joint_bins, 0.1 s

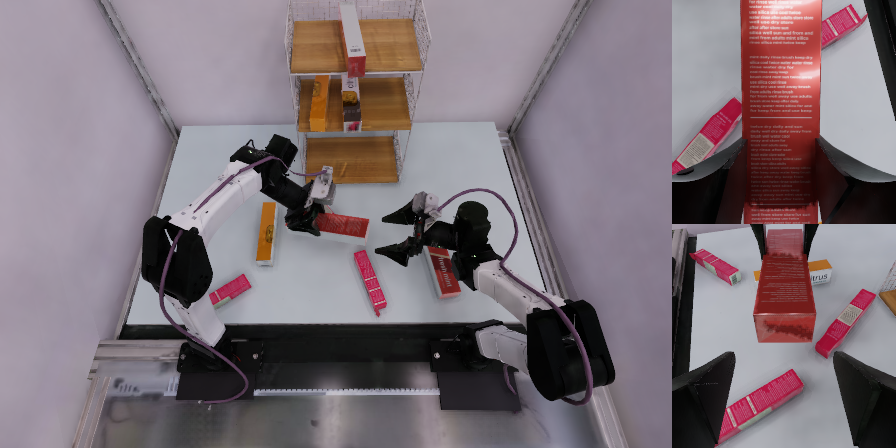R joints 15 66 24 35 -62 -6, 241 -92 190, 23 97 -6, 97 -23 -1, 83. L joints -25 101 88 -64 49 72, 280 59 178, -19 -75 -63, -97 24 1, 47. Camera -173 9 947, 50 1 -86, 0 -100 -2

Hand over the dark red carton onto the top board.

141 140 132 136 142 130 241 128 128 128 128 128 128 11
